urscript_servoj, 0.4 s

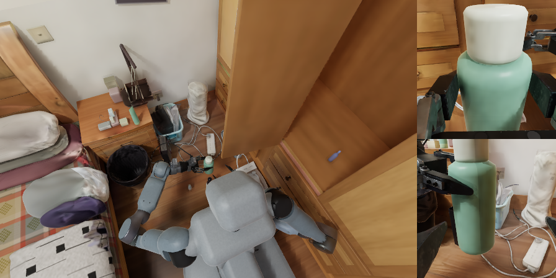R joints -110 57 12 132 5 8 19, 344 -122 418, 96 26 -10, 27 -96 5, 101. L joints 25 -52 22 -89 -41 2 62, 397 -88 442, -17 -97 -18, -98 18 -1, 63. Camera -100 143 1632, 47 -21 -86, -40 -92 0
servoj([-1.9211, 0.9899, 0.2013, 2.2968, 0.0893, 0.1472, 0.3401]) # right
rq_move(2) # right
servoj([0.4449, -0.9080, 0.3909, -1.5477, -0.7166, 0.0359, 1.0783]) # left
rq_move(95) # left

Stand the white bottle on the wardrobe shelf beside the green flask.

servoj([-1.8832, 0.9817, 0.1826, 2.2829, 0.1330, 0.1270, 0.2917]) # right
rq_move(1) # right
servoj([0.4458, -0.9104, 0.3908, -1.5451, -0.7227, 0.0380, 1.0798]) # left
rq_move(198) # left
